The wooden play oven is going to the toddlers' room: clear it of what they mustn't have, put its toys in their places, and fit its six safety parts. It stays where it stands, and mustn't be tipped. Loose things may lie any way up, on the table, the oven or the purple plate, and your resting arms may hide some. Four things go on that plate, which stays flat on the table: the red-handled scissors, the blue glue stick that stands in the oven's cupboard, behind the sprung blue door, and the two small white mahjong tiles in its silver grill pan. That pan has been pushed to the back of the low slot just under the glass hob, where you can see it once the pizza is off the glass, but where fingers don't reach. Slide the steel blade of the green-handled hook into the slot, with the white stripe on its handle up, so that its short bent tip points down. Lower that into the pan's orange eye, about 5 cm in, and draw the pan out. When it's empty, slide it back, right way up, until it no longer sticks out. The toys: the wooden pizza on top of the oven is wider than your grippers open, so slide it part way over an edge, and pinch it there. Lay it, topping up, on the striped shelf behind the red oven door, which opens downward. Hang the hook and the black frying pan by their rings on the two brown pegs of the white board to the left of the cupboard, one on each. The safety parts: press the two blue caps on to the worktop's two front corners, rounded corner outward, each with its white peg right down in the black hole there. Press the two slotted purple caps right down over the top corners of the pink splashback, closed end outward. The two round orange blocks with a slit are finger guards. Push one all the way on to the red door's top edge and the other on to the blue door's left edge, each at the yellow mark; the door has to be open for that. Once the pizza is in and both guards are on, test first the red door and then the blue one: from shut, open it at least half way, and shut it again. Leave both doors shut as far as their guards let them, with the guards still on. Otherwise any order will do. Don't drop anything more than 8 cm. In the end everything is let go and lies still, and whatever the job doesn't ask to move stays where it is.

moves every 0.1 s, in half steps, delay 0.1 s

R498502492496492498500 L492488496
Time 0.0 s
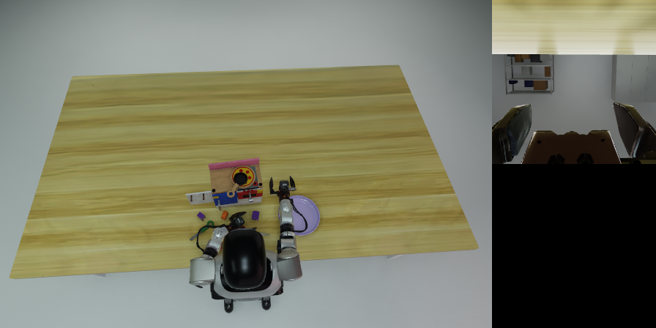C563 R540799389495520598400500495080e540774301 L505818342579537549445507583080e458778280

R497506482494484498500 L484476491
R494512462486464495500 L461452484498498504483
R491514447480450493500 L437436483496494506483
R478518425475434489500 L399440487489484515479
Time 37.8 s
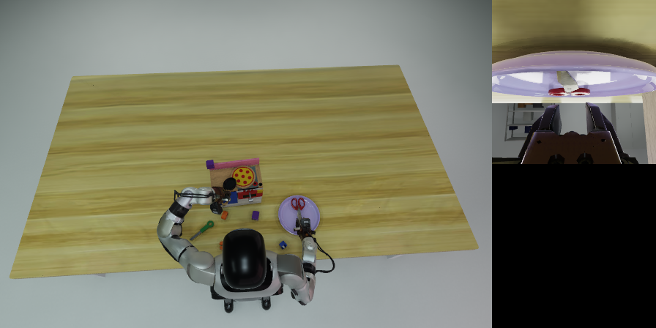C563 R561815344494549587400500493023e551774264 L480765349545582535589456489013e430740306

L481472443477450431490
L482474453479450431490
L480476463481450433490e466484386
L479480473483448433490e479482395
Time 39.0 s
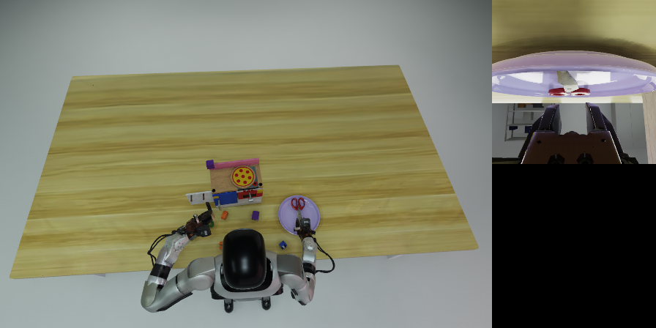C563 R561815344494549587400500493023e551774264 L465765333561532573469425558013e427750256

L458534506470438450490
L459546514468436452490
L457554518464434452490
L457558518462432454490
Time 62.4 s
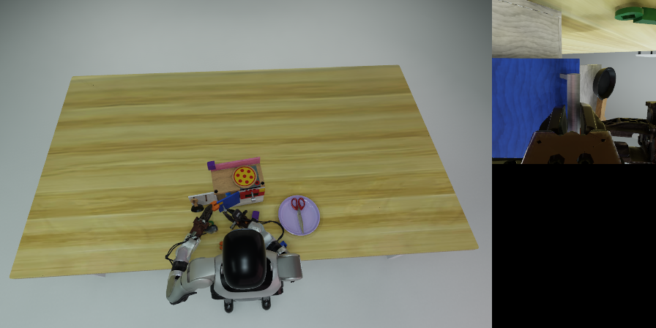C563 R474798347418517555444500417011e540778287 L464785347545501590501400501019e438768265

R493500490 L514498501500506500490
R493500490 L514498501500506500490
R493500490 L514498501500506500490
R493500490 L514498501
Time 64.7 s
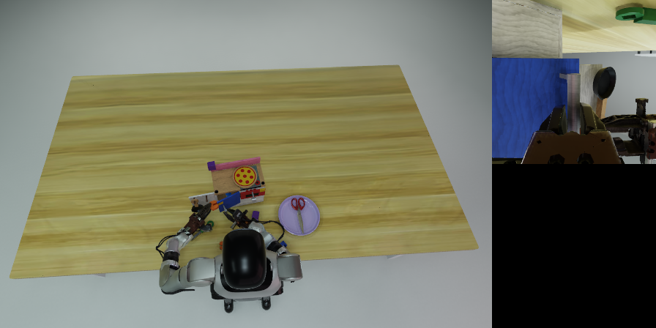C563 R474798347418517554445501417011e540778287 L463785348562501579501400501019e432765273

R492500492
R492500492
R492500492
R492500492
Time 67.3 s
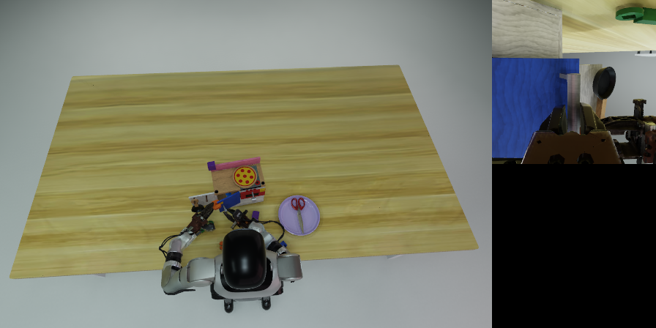C563 R474798347418517554445501417011e540778287 L465785349560501580500400501019e433766273

R492500492 L504498498
R490500492
R490500492
R492500492
R492500492 L504500500500500500490
R490500492 L508502502500498502490
R490500492 L510504504
R490500492 L510506504498496502490
R490500492 L508508502
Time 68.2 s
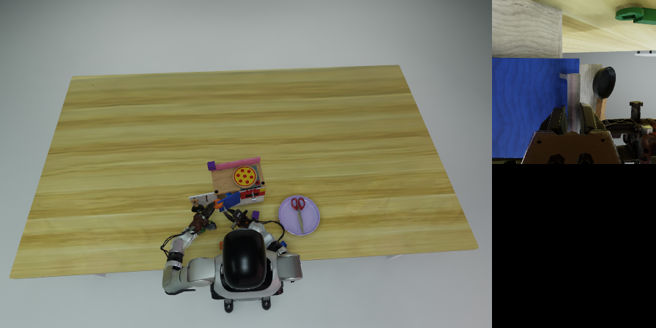C563 R474798346418517554445501416011e540778287 L467784349560499580499400500019e434767272

R490500492 L510506502
R490500492 L510506502
R490500492 L510506500
R490500492 L508506500
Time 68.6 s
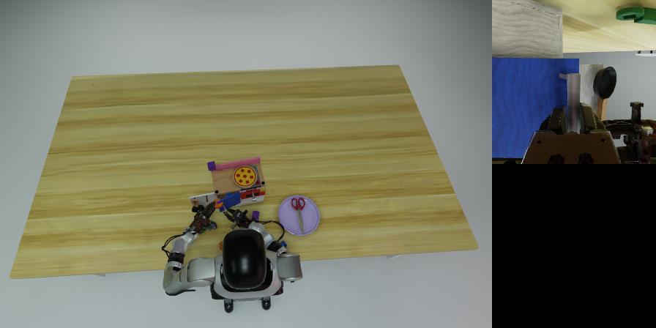C563 R474798347418517555445501417011e540778287 L467784350558500581500400500019e435767272

R490500492 L508506500
R490500492 L508506500
R490500492 L508506500
R490500492 L508506500
R490500492 L508506500
R490500492 L506506500
R490500492 L506506500
R490500492 L508506500
R490500492 L508506500
R490500492 L508506500
R490500492 L504508502498504502490
R490500492 L502510502498506502490
R490500492 L502510502
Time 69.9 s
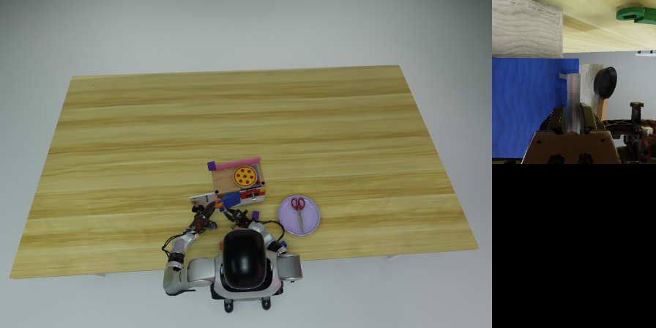C563 R474798347418517555445501417011e540778287 L467784350559500581499400500019e435767272

R490500492 L502510502
R490500492 L502510502
R490500492 L502510502
R490500492 L502510502
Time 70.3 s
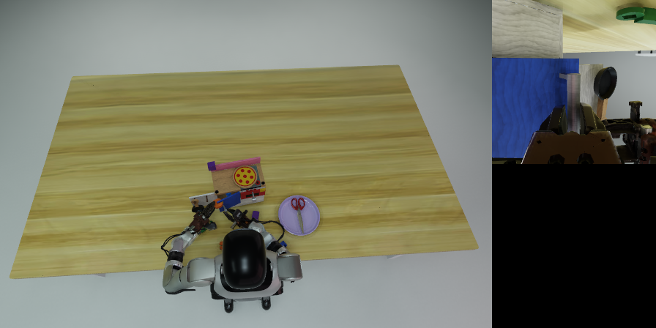C563 R474798347418517555445501417011e540778287 L467784350560499580499400500019e434767273

R490500492 L502510502
R490500492 L502510502
R492500492 L502510502
R490500492 L502510502
R490500492 L502510502
R490500492 L502510502
R490500492 L502510502
R490500492 L502510502
R492500492 L504514500494500506490
R490500492 L504520496492502508490
R490500492 L504518496494502506490
R490500492 L504516496494502506490
R490500492 L504518496494500504490
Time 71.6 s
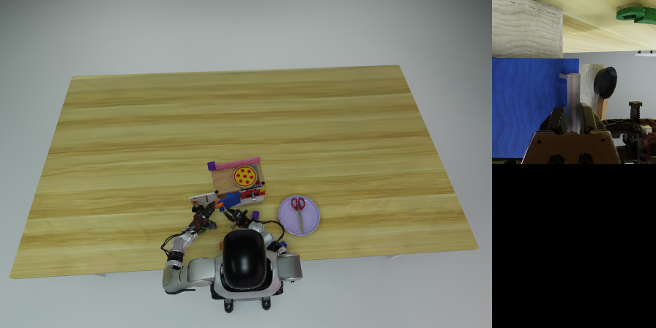C563 R474798347418517555445501417011e540778287 L467784350560500580500400500019e434767273

R492500492 L504518496494500504490
R490500492 L504516496494500504490
R490500492 L504516496494502506490
R490500492 L504516498494502504490
R492500492 L504516496494502504490
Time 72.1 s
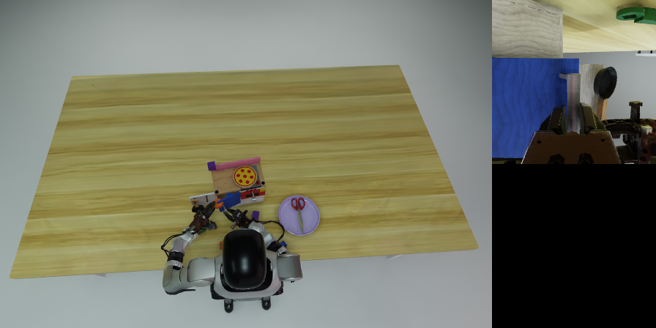C563 R474798347418517555445501417011e540778287 L467784350560499580500400500019e434767273

R490500492 L504516496494502504490
R490500492 L504518496494502504490
R490500492 L504518496494502504490
R490500492 L504518496492502504490
R490500492 L504518496492502506490
R490500492 L504518496494502506490
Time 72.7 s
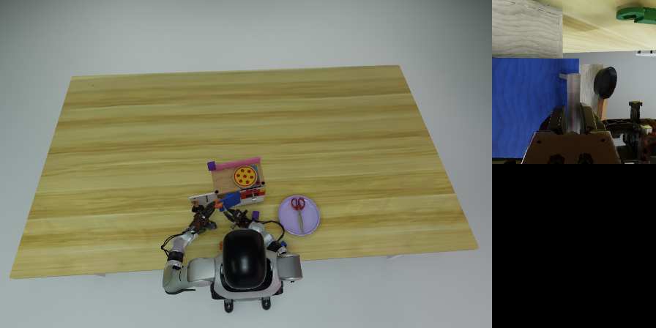C563 R474798347418517555445501417011e540778287 L467784350560499580500400500019e434767273

R490500492 L502510498498500502514
R492500492 L500502500500500500513
R490500492 L498502500500500500511
R490500492 L490504506
R490500492 L490506506
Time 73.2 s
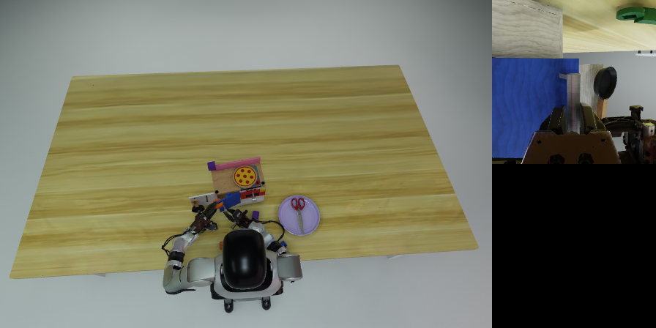C563 R474798347418517555445501417011e540778287 L469784349562498578498400499031e434767273

R490500492 L490506506
R490500492 L490506506498496504500
R491500490 L490506506498496504500
R490500492 L490506506
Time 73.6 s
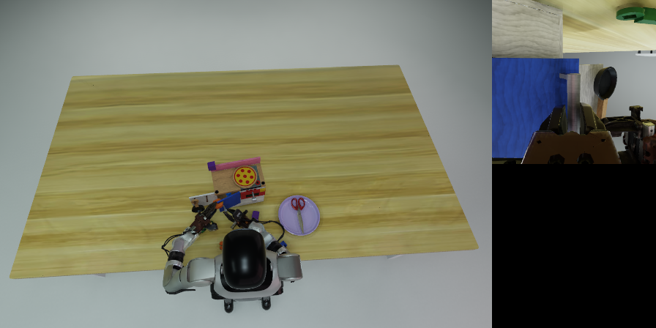C563 R474798347418517555445501417011e540778287 L469784349562499578498400500031e434767273

R490500492 L490504504
R492500492 L492504502
R490500492 L494502502
R490500492 L496502500
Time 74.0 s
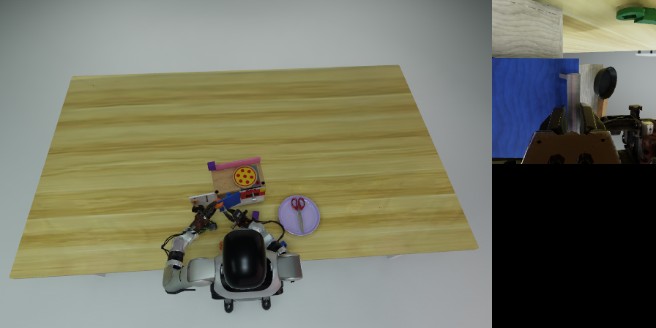C563 R474798347418517555445501417011e540778287 L468784349562500579499400500031e434767273

R490500492
R490500492
R490500492
R490500492
R490500492 L493500490
R490500492 L485500479
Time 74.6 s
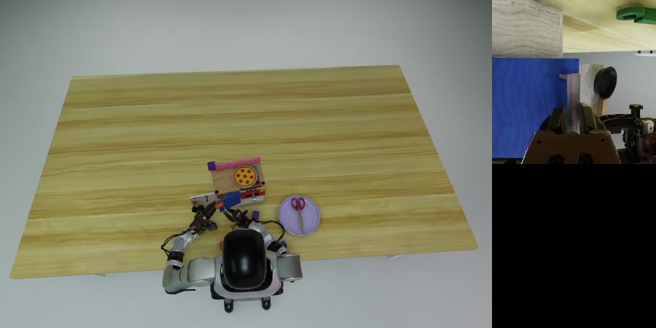C563 R474798347418517555445501417011e540778287 L467785349561501579500400501031e434766272

R490500492 L478498467
R490500492 L472496461
R490500492 L478496467
R490500492 L485494477
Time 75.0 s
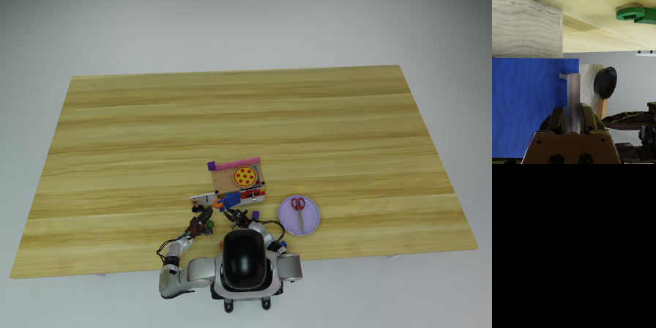C563 R474798347418517555445501417011e540778287 L462785343560501580500400501031e432764269

R503500488498490500490 L494496490
R515500485498484500490 L498498494
R531500478498486500490
R545500472498490500490
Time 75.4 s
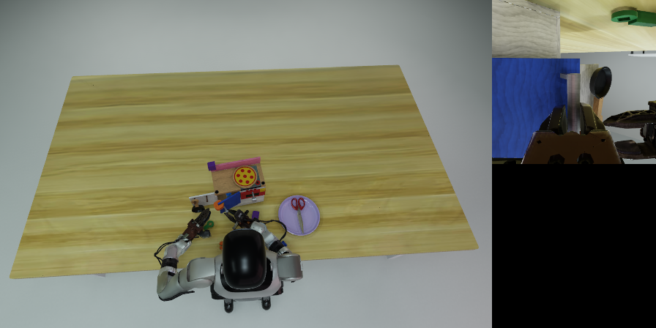C563 R477798344414517549451501413011e543778287 L461785342560500580499400500031e431763267

R557500475
R559500479
R563498489
R564500497
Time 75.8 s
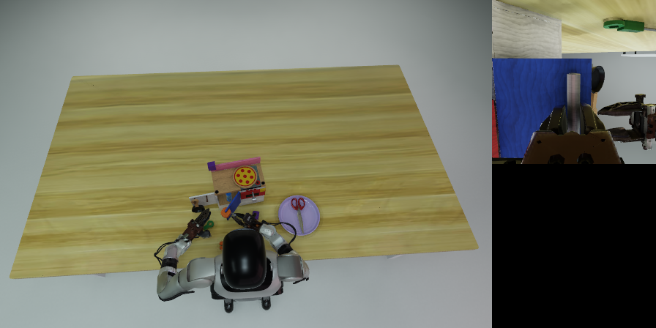C563 R487798341413517547452500412011e550776283 L461785342561500579500400500031e431763267

R562500505
R557500513
R547500514
R539500516
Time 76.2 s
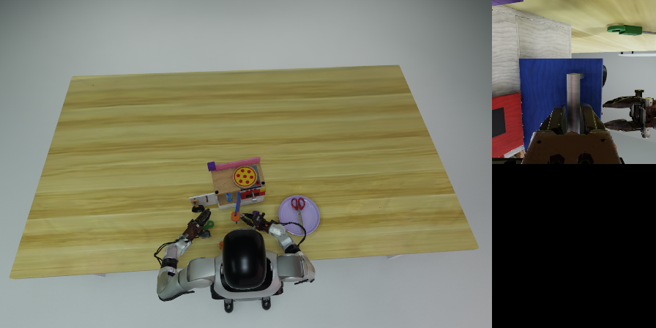C563 R495798341412517545454500411011e554775282 L462785341561500579500400500031e431763267

R527500513
R519500511500506498490
R515500511500506498490
R513500511500506498490
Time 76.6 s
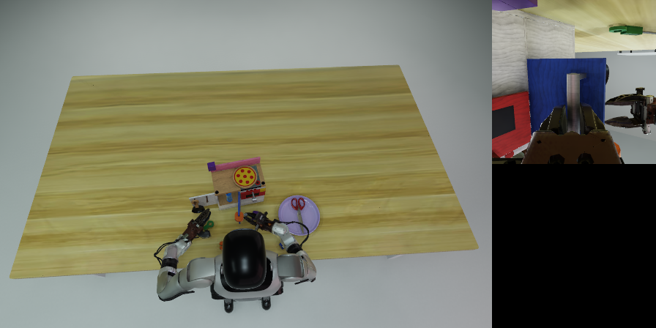C563 R496798342412517545455499411010e554774283 L461785341561500579500400500031e431763267

R513500511502506498490
R514500509502506498490
R514500509
R510500508
